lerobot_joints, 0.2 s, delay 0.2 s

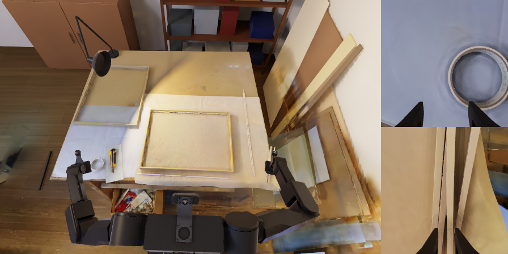R joints -37 59 56 -68 -78 -15 67, 404 -507 26, 1 -1 -100, -21 -98 0, 14. L joints 6 -46 19 68 41 -13 -62, 391 620 73, 48 13 -87, 26 -96 0, 39. Camera -96 -19 1330, 53 1 -85, 3 -100 1
{"right_j1.pos": -36.9, "right_j2.pos": 58.9, "right_j3.pos": 56.0, "right_j4.pos": -67.6, "right_j5.pos": -77.6, "right_j6.pos": -14.9, "right_j7.pos": 66.7, "right_grip.pos": 14, "left_j1.pos": 5.5, "left_j2.pos": -46.0, "left_j3.pos": 18.6, "left_j4.pos": 67.7, "left_j5.pos": 40.7, "left_j6.pos": -13.0, "left_j7.pos": -62.1, "left_grip.pos": 39}

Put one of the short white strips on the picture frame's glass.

{"right_j1.pos": -36.7, "right_j2.pos": 58.2, "right_j3.pos": 56.4, "right_j4.pos": -66.2, "right_j5.pos": -77.4, "right_j6.pos": -14.4, "right_j7.pos": 66.3, "right_grip.pos": 15, "left_j1.pos": 5.5, "left_j2.pos": -46.0, "left_j3.pos": 18.6, "left_j4.pos": 67.7, "left_j5.pos": 40.7, "left_j6.pos": -13.0, "left_j7.pos": -62.1, "left_grip.pos": 40}
